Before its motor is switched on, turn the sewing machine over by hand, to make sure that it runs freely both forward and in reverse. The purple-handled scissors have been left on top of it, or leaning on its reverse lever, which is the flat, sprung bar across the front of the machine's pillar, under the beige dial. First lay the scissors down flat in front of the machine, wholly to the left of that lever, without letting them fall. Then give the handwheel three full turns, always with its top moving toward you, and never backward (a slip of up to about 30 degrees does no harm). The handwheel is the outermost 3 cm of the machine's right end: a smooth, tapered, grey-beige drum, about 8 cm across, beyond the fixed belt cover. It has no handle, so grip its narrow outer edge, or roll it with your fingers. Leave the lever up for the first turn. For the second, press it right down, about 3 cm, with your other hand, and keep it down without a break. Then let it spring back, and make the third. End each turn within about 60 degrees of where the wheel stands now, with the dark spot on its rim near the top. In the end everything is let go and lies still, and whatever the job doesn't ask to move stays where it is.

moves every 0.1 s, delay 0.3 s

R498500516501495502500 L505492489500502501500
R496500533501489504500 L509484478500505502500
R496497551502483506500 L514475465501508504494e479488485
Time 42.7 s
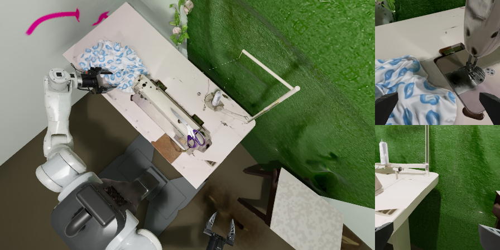C579 R545749185538527589592499461080e445725126 L398749360578558524530500405080e346725266

R496496560503481506500 L517469457502510505494e473483483
R497495564503480506500 L517469453502511506494
R497494564503479506500 L518469453501510505500
R498493564503479506500 L524469455502511505495e481479495
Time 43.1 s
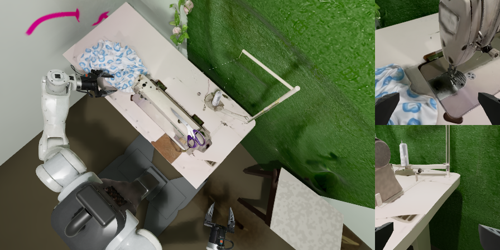C579 R542750206513527595598510483080e458727127 L404738346577562516518503402074e341722263

R499492563503480506500 L528471456502512506500e480474502
R500491563504480505500 L533478458501513508494
R501490564504480505500 L539480461502513506495
R503489555504484504500 L546485465502513506493
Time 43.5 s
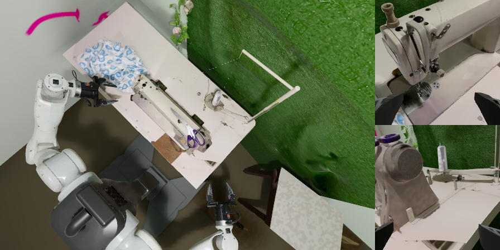C579 R539750229485524596597521510080e478730133 L413727329575566506504505400069e335716262

R505488546504487503500e544491538 L551489469502513506495e499466541
R505491525502493501500e528490518 L554494473502514506494e504457549
R507492507 L552501476501514507500
R504496500 L554500478501513506494
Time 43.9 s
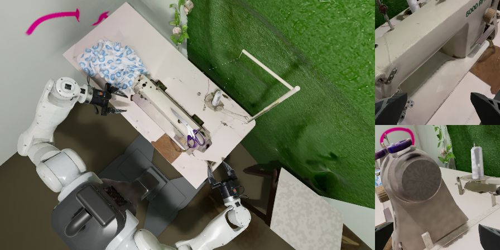C579 R537749252458517589589529536080e497730147 L435719314568573494484506402060e335702277

L554499481502512507495
Re505494494 L551500484503512507494
Re506492493 L556503487503509509500e579369526
R501501499 L565507480502512510494e597413523
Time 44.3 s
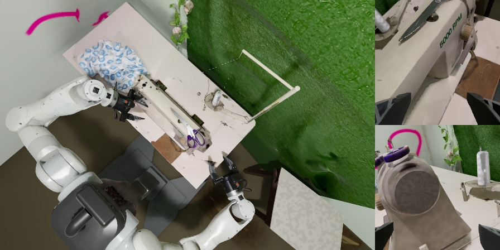C579 R538748253458517589589528536080e502728150 L454718304562576482465506407053e344678293

L562508474501515509495e593455516
L557504479501513507494
L556501480502512506500
Re505492494 L557500480502512505494
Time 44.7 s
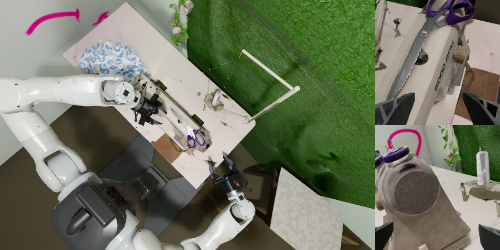C579 R538748253458517589589528536080e503726149 L480718297548584474448503414045e375639301

Re506492493 L557500480501512505495
R501501498 L550500483501510504495
L543500486501509503500
L524500493500505502500
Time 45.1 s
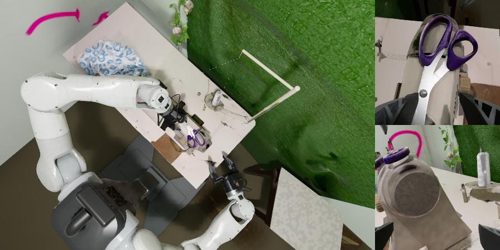C579 R538748253458517589589528536080e503725148 L500718289537588469436500424038e401635301

L508500499
hold
hold
hold
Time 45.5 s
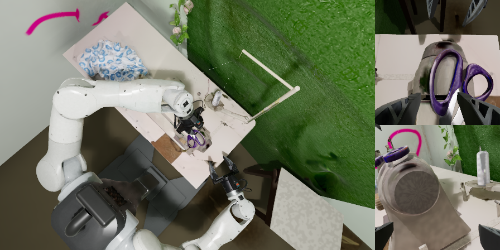C579 R538748253458517589589528537080e504725147 L511718286532589467430499429036e416636297

hold
L505508500504500495487
L509517500508501489487
L506518494505502493493
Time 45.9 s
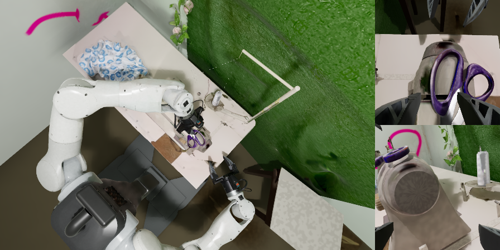C579 R538748253458517589589528536080e504724147 L512719286534589468430501429033e416637298

L503515493
L503508496
L502502498
hold
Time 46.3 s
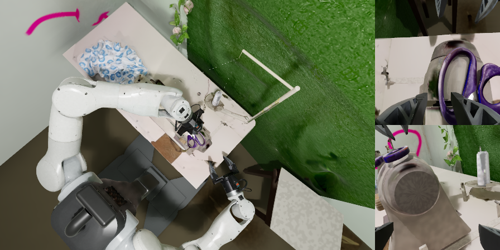C579 R538748253458517589589528536080e504724147 L514725285540587473430511430023e415638299

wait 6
L501502500501500499500
L501504499
L500506497501500499500
L500505498
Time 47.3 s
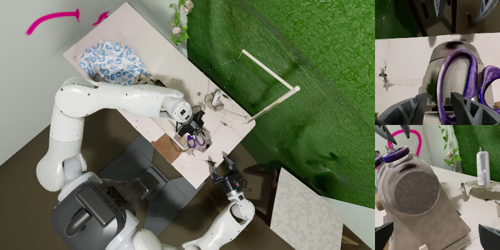C579 R538748253458517589589528536080e504724147 L515725285541587474430512430023e416638299

L500505497501499499500
L501505498
L499505497
L500504498
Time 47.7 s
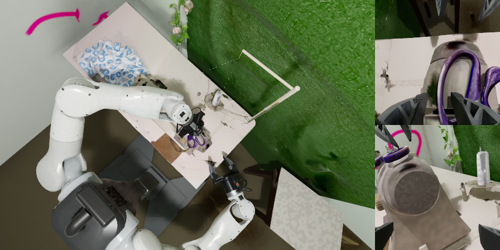C579 R538748253458517589589528536080e504724147 L516727284543587476431515429023e416639299

L501504498
L501505498
L502504499
L502504498
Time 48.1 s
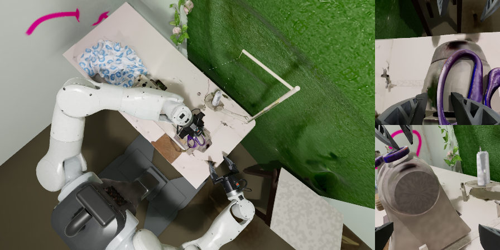C579 R538748253458517589589528536080e504724147 L516729284543587476431515429023e417639299

L502504498
L501503499500500500476
L500501500500500500476
L499501500500500500490
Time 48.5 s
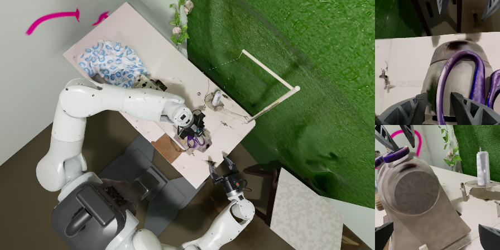C579 R538748253458517589589528536080e504724147 L517730283543587476431515429023e417640299

L499501500500500500494
L499501500500500500494
L499501500500500500494
hold
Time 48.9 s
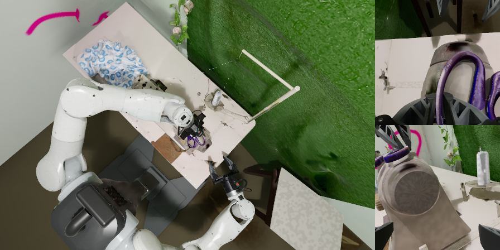C579 R538748253458517589588531536080e505724149 L517730283543587476431515429006e417639299

hold
L500500500
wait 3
R497498504496499509500 L500494500
R494496508492497518500 L499489499
R494492512491495521500 L496480497
R494491514490495522500 L491474494
R494490514490495522500 L471482487498499499494
R494489514491495522500e517490521 L453493481497498500494
R494489514491495522500e517489521 L444500478496498501494
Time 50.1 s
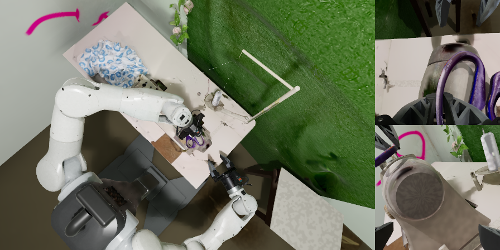C579 R534748256447516583570563533080e509723154 L512724281543587476431514429006e410637299

R496490512489495522500 L445500479496498500494e448501510
R495490514490495522500 L445504481496497500494e447507509
R492490516491495522500 L445507483496498501494
R492493515495497512500 L450521493497498501494
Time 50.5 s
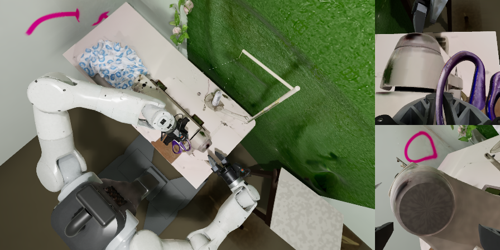C579 R531746260438510578545585526080e513721161 L493724274543586473433510426006e395635302

R493495513499499503500e506494505 L457533504498498500494
R492497510e506493499 L466544512497498501494
R494498506 L474548518498498501494
R494497506 L476551521498498501494e488529509
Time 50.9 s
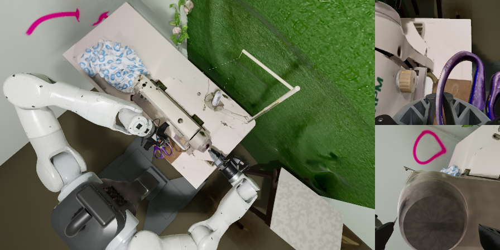C579 R527744266433503574526595520080e516719168 L471735272543586471435507424006e377642305

R493498506 L477551521498498501494e490529509
R494500505500499501488e504495499 L477552521497498501494
R496500503500499501488e506491499 L477552522498498501494
R501498501500500499493 L485545522
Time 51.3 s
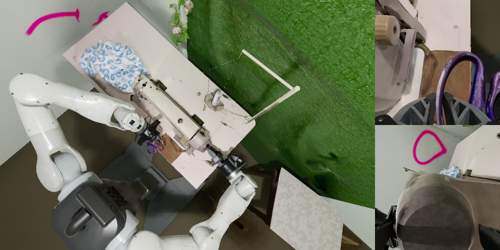C579 R525743268433503574526595520078e517718167 L461755281543585470436505423006e372652308

R501498501500500499493 L493539520
R500498501500500499493 L503528518
R500498501e506491498 L508520515
R500498501e507489498 L513515513
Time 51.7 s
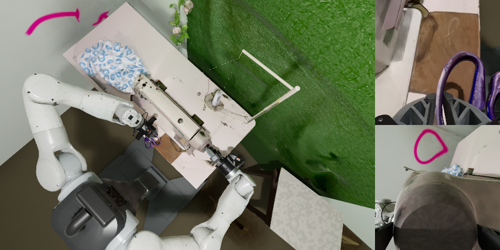C579 R524744268433503574525595520076e518716167 L456771288542585469437503423006e374658311

R501498501 L513515513
R500498501 L511512511
R500498501 L509509509
L506504505
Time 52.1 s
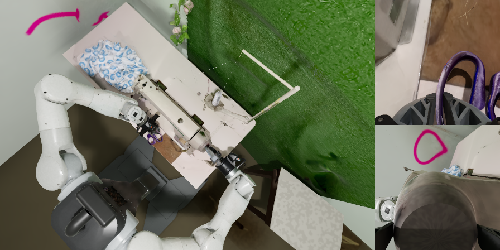C579 R524744268433504574526595519075e519714166 L459779293542585469437503422006e381662313

Re505493500 L504500502
Re505493500 L503499501e504497500
L503499501
L501500502
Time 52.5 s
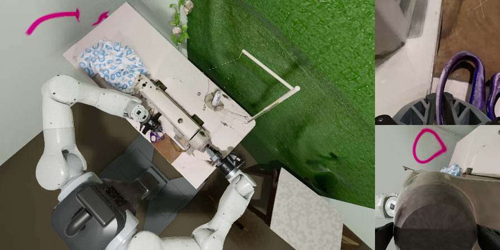C579 R524744268433503574526595519075e519714167 L461781295542585469437503422006e385664313

hold
hold
hold
hold
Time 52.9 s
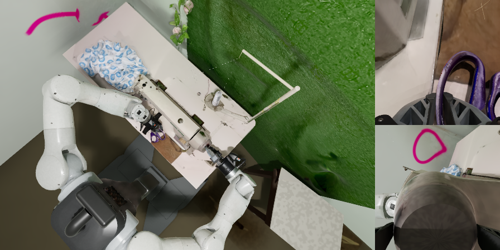C579 R524744268433504574526595519075e520713166 L462781295542585469437503422006e386664313

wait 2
L500502500
L500504500
L499505499
L499505499500500499494
L500505499e510497500
L499505500e513496500
L499505501
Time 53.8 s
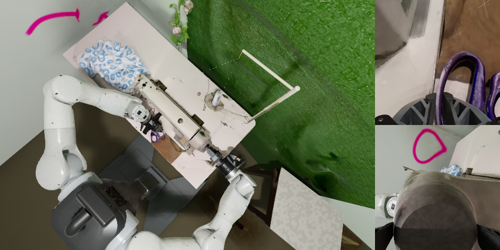C579 R524744268433504574526595519075e520713166 L462783295543585469437504422006e388664313

L499505501
L500500500
L500500500500500500494
hold
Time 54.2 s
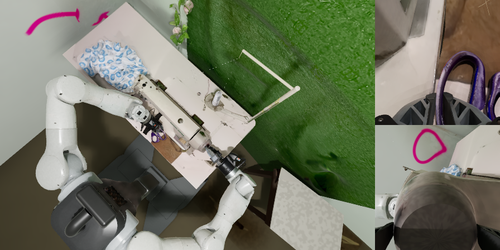C579 R524744268433504574526595519075e520713166 L463784296544584469437504422006e390664313

hold
L500500500500500500514
L500500500500500500510
L499497501500500500511
